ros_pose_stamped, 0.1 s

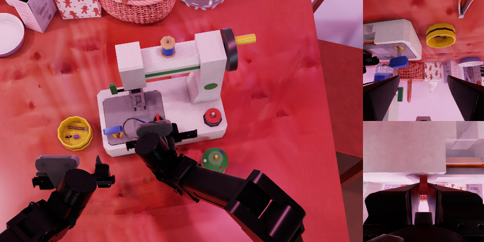R 394 4 72, 86 14 -50, -15 99 1, 8. L 271 176 153, 79 -2 -62, 2 100 0, 75. Camera -13 -43 1106, 36 -1 -93, -3 -100 0
right_pose: {position: {x: 0.3935, y: 0.0043, z: 0.0723}, orientation: {x: -0.064, y: 0.862, z: 0.041, w: 0.500}}
right_gripper: {position: 0.0078}
left_pose: {position: {x: 0.2710, y: 0.1762, z: 0.1526}, orientation: {x: 0.009, y: 0.899, z: -0.004, w: 0.439}}
left_gripper: {position: 0.0751}

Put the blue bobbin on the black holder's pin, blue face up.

right_pose: {position: {x: 0.3926, y: 0.0043, z: 0.0726}, orientation: {x: -0.070, y: 0.865, z: 0.040, w: 0.495}}
right_gripper: {position: 0.0277}
left_pose: {position: {x: 0.2711, y: 0.1761, z: 0.1529}, orientation: {x: 0.009, y: 0.899, z: -0.004, w: 0.439}}
left_gripper: {position: 0.0759}
